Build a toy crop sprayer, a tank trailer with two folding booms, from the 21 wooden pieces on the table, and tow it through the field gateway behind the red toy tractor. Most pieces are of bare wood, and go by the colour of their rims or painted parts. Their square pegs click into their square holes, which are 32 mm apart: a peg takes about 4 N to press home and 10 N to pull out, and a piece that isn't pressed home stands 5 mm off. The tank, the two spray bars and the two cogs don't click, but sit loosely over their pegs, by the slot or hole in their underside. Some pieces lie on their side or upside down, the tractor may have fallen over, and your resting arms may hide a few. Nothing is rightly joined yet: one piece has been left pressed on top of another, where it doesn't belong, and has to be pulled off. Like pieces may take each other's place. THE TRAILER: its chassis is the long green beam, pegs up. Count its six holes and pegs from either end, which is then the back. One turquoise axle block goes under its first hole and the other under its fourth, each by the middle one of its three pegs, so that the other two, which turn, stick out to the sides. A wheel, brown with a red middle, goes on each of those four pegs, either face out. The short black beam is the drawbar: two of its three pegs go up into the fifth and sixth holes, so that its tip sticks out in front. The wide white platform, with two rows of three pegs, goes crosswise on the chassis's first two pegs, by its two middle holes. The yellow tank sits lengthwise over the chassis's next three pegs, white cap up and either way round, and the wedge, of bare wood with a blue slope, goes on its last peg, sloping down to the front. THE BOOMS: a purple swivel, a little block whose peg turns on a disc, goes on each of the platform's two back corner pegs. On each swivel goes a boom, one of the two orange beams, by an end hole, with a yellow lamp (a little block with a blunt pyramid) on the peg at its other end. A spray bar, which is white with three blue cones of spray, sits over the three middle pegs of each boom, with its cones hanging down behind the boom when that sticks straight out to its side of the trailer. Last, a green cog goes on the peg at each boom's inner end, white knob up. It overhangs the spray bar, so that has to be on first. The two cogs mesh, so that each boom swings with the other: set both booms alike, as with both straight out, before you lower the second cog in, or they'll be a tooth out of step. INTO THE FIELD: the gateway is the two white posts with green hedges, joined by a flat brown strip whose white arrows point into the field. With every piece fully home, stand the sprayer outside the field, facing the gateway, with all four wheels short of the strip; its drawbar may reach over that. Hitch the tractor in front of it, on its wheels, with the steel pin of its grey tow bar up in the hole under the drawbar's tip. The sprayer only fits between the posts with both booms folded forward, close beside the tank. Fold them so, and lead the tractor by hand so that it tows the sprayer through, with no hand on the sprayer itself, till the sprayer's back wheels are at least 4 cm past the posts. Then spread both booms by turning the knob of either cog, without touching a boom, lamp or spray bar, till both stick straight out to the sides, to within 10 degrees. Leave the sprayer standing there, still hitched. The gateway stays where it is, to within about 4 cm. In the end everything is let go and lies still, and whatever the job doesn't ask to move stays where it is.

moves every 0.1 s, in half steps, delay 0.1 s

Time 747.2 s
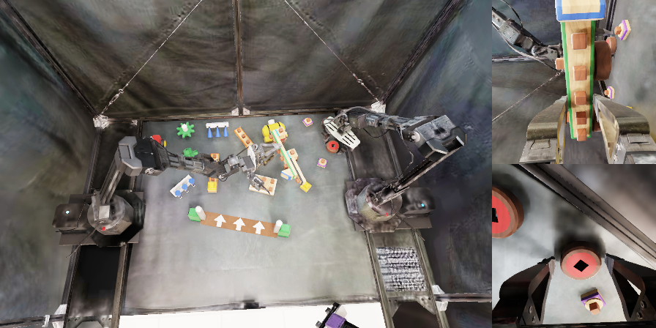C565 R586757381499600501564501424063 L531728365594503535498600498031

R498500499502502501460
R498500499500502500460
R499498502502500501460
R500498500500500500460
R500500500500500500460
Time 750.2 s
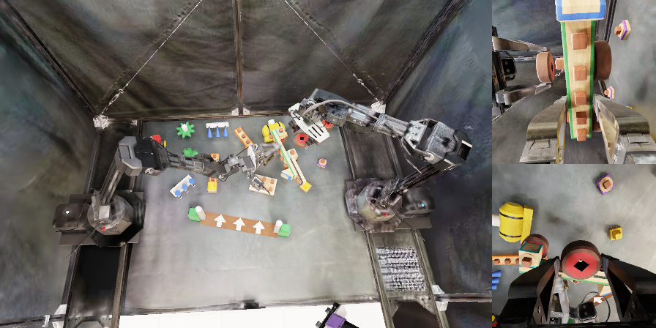C565 R544714364499600500557500418051 L531728365594503535498600498031

R466498468
R489512490
R496518499
R500516500
R502512501
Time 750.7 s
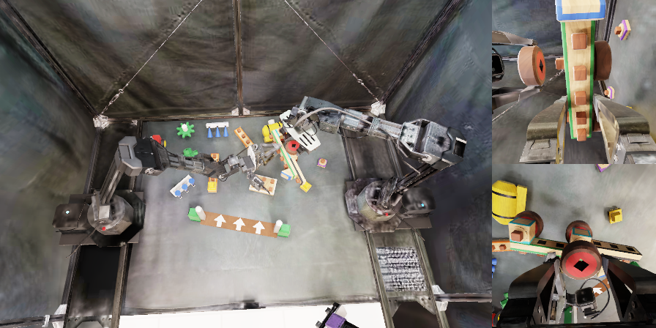C565 R538714358498600500556501417051 L531728365594503535498600498031

R502508501
R502506501
R502504501
R500506500
R500504500
hold
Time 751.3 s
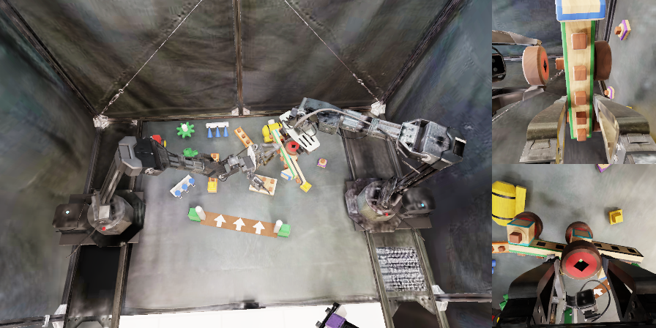C565 R538715358499600500556501417051 L531728365594503535498600498031

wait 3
R501504498
R503512499499498502490
R503514499
R503512499
R500508500
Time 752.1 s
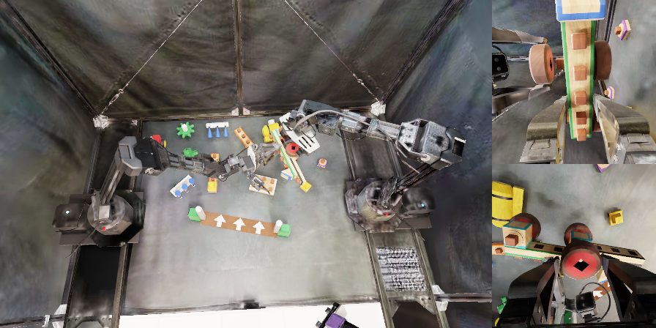C565 R539717357499600500556500417051 L531728365594503535498600498031

R502504501
R500502500
R500502500
hold
hold
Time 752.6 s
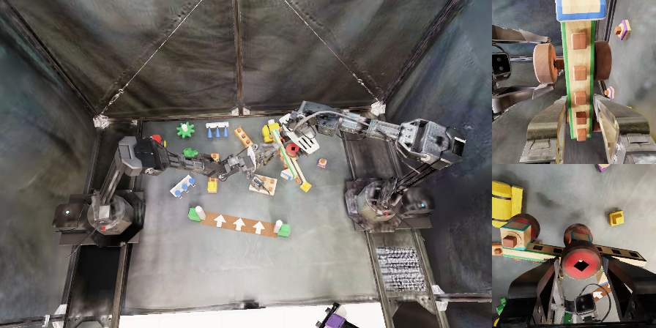C565 R539718357499600500556501417051 L531728365594503535498600498031

R500502500
hold
hold
R499502502
R502502501
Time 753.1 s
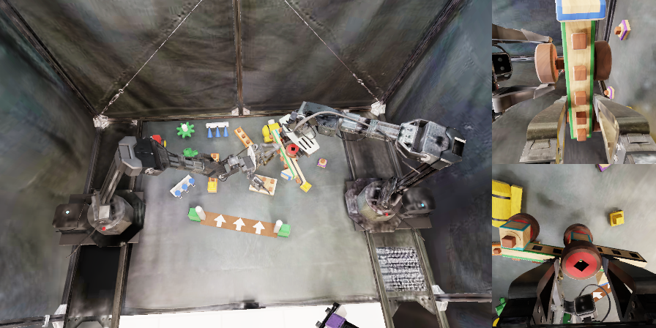C565 R539718357499600500557501418051 L531728365594503535498600498031

R502504501
R502506501
R500510500
R500510500
R501506503
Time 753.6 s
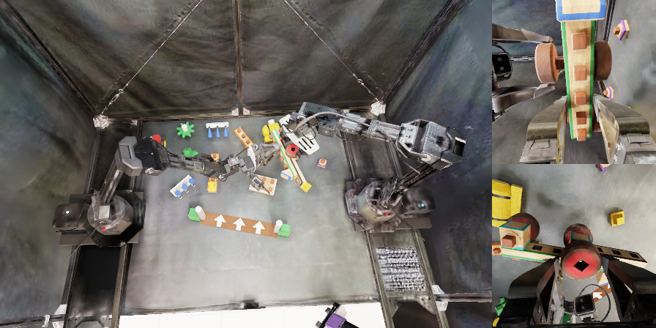C565 R539719357498600500557501418051 L531728365594503535497600498031

R500506500
R500506500 L500494500
R501506498 L500496500
R500506500 L501496498
R500504500 L502494501
R500504500
R501506498
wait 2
L500494500
L500496500
R500494500
R501490503 L500496500
R500484500 L503496499
R500482500 L499496502
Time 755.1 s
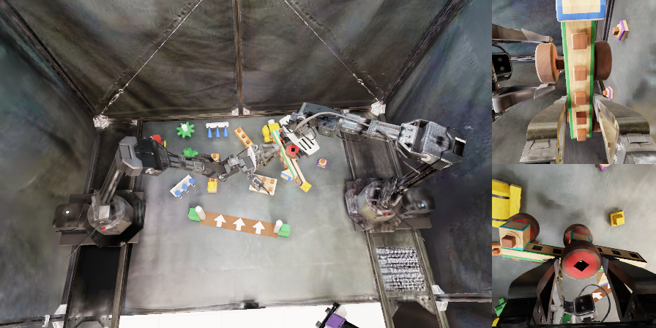C565 R539719357499600500557501418051 L531728365594503535497600498031

R499482502
R499486504
R496486505 L499500504
R497486503
R497488503 L499500504
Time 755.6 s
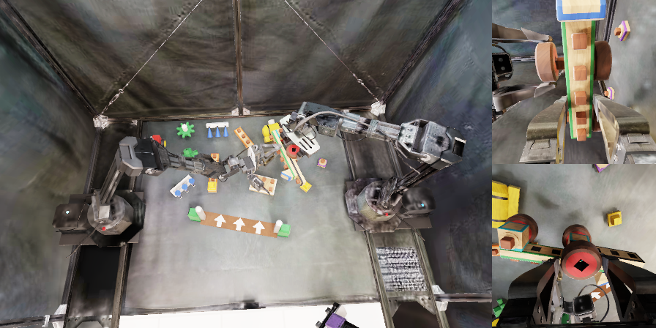C565 R539719356500600499557499418051 L531728365594502534498600498031

R495488503
R497488503
R497490503
R499492502
R497496501
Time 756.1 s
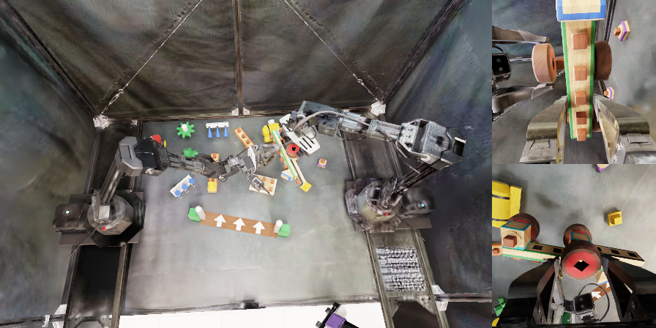C565 R539718357500600500557500418051 L531728365594503534498600498031

hold
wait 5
R502500501
R504504501501502503490
R506506502
R506510500
